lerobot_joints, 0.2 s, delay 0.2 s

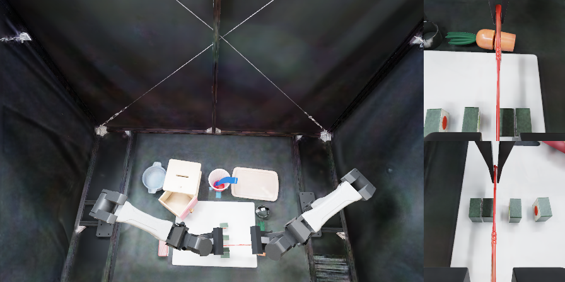R joints 34 74 50 -31 20 28, -141 -192 115, -3 63 -77, 100 2 -1, 6. L joints -20 113 79 -10 -15 -15, -141 -24 80, 1 -74 -68, -100 -2 0, 4. Camera -237 0 1246, 44 -1 -90, 0 -100 1
{"right_j1.pos": 34.5, "right_j2.pos": 73.8, "right_j3.pos": 49.8, "right_j4.pos": -31.4, "right_j5.pos": 20.0, "right_j6.pos": 28.0, "right_grip.pos": 8, "left_j1.pos": -19.6, "left_j2.pos": 113.5, "left_j3.pos": 78.7, "left_j4.pos": -9.8, "left_j5.pos": -15.1, "left_j6.pos": -14.8, "left_grip.pos": 5}

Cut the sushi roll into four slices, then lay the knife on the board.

{"right_j1.pos": 37.9, "right_j2.pos": 75.5, "right_j3.pos": 55.2, "right_j4.pos": -37.0, "right_j5.pos": 23.0, "right_j6.pos": 31.7, "right_grip.pos": 0, "left_j1.pos": -21.4, "left_j2.pos": 111.7, "left_j3.pos": 83.2, "left_j4.pos": -15.5, "left_j5.pos": -16.9, "left_j6.pos": -16.3, "left_grip.pos": 0}
